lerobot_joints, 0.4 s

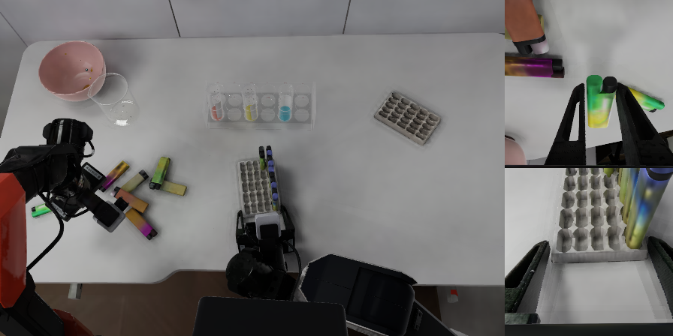R joints 69 127 -42 -51 -55 32, 277 10 14, 92 14 -36, 14 -99 -2, 77. L joints 2 105 -63 40 9 127, 293 366 48, 11 17 -98, -82 57 1, 22. Camera 8 -15 868, 40 5 -92, 3 -100 -4
{"right_j1.pos": 69.2, "right_j2.pos": 127.4, "right_j3.pos": -42.3, "right_j4.pos": -51.0, "right_j5.pos": -55.0, "right_j6.pos": 32.4, "right_grip.pos": 82, "left_j1.pos": 2.4, "left_j2.pos": 105.0, "left_j3.pos": -63.1, "left_j4.pos": 40.1, "left_j5.pos": 8.9, "left_j6.pos": 126.8, "left_grip.pos": 23}

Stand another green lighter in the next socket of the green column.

{"right_j1.pos": 69.2, "right_j2.pos": 127.4, "right_j3.pos": -42.3, "right_j4.pos": -51.0, "right_j5.pos": -55.0, "right_j6.pos": 32.4, "right_grip.pos": 69, "left_j1.pos": 2.8, "left_j2.pos": 104.3, "left_j3.pos": -63.0, "left_j4.pos": 39.8, "left_j5.pos": 8.6, "left_j6.pos": 127.0, "left_grip.pos": 0}
